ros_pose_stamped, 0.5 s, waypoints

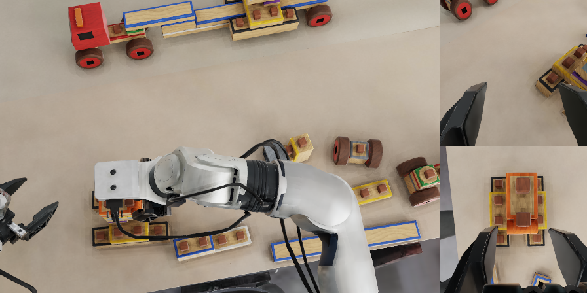R 258 122 148, 2 47 -88, 100 -1 2, 47. L 287 282 120, 65 -56 -51, -65 -76 0, 62. Camera 70 17 929, 31 -3 -95, -10 -100 0
right_pose: {position: {x: 0.2582, y: 0.1218, z: 0.1481}, orientation: {x: -0.689, y: -0.683, z: -0.178, w: 0.166}}
right_gripper: {position: 0.0466}
left_pose: {position: {x: 0.2870, y: 0.2815, z: 0.1200}, orientation: {x: 0.814, y: -0.302, z: 0.465, w: 0.172}}
left_gripper: {position: 0.0615}

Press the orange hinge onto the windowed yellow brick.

right_pose: {position: {x: 0.2587, y: 0.1182, z: 0.1576}, orientation: {x: -0.689, y: -0.681, z: -0.178, w: 0.172}}
right_gripper: {position: 0.0474}
left_pose: {position: {x: 0.2871, y: 0.2808, z: 0.1198}, orientation: {x: 0.815, y: -0.300, z: 0.465, w: 0.173}}
left_gripper: {position: 0.0618}
